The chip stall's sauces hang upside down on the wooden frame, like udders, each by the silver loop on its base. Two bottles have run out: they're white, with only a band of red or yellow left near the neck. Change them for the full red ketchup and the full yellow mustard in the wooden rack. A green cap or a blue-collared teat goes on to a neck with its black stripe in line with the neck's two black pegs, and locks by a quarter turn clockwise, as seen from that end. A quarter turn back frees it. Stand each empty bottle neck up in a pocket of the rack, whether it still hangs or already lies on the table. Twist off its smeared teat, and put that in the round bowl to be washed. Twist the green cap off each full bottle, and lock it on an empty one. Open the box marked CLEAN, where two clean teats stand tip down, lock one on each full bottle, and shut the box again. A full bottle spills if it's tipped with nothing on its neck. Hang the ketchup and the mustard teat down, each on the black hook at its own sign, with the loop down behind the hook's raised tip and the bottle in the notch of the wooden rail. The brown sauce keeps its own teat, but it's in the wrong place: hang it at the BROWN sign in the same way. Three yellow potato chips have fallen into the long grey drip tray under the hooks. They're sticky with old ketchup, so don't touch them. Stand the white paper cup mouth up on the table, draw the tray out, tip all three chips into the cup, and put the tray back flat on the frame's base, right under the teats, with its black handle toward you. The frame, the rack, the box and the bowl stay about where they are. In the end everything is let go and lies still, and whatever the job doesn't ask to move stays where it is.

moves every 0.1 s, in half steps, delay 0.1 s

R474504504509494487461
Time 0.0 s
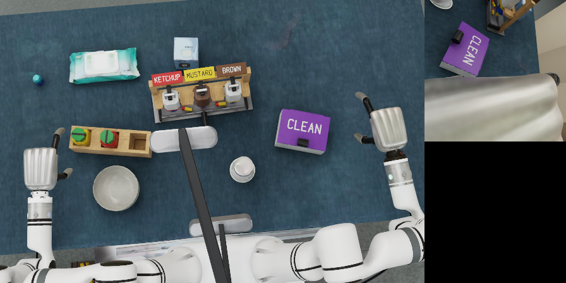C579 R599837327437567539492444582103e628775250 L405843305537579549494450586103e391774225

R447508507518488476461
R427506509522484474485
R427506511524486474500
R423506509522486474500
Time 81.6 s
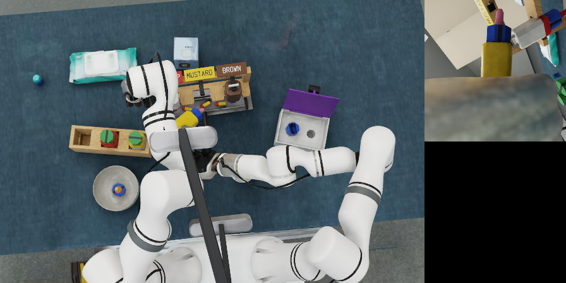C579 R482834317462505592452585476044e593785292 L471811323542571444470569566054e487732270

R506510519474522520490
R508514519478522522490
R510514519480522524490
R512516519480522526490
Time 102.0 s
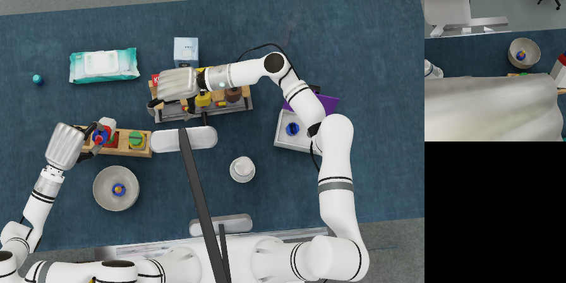C579 R476829327482570431402487512074e567779301 L428832314571565527522443579035e392776232

L450506520479496506490
L456508518479496506490
L454512518472494503490
L460508516479494506490
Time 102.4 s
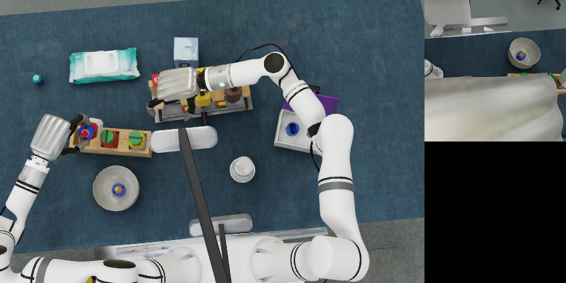C579 R476829327482570431402487512074e567779301 L418833318569570517519459589035e392768235

L471508513480494504490
L471512511474494502490
L471508511480494504490
L477512508480494504490
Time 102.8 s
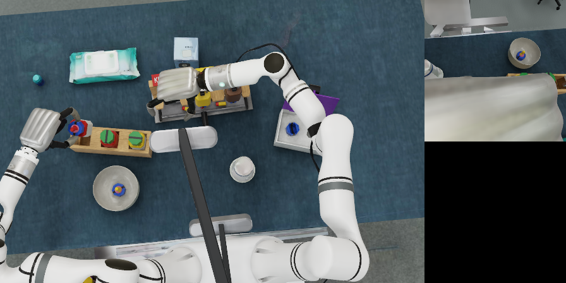C579 R476829327482570431402487512074e567779301 L412835320567573509516473595035e392761239

L484514505478494502490
L486510505482496502490
L490508503486496501490
L492510501486496503490
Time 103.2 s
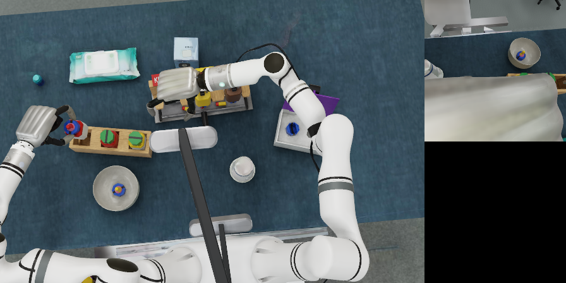C579 R476829327482570431402487512074e567779301 L410837321567574502512486598035e394756242

L494512501484496503490
L494512501482496502490
L494512499482496502490
L496506500490498501490
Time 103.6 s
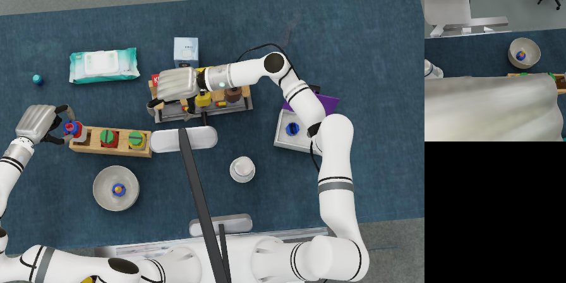C579 R476829327482570431402487512074e567779301 L409840321567574495509499600035e395753244

hold
hold
hold
hold
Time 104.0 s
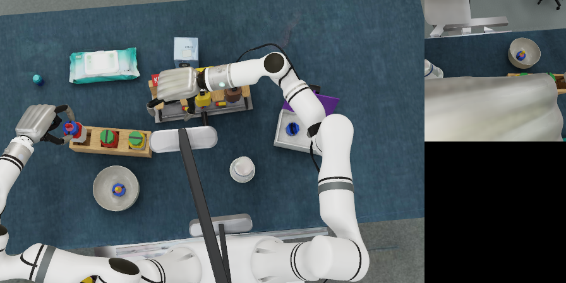C579 R476829327482570431402487512074e567779301 L409840321567574494509500600035e395754245

L500528500
L500556500
L504544498
L502524500
L498518502
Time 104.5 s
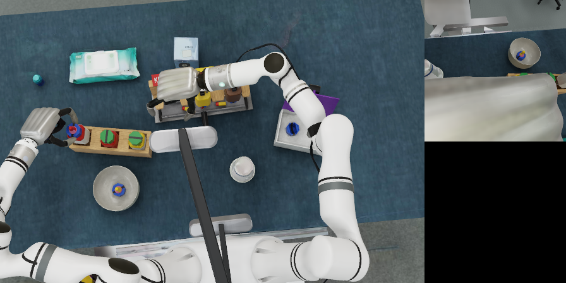C579 R476829327482570431402487512074e567779301 L409848321567574494509500600035e395759246

L502524500
L502524500
L500530500
L500530500
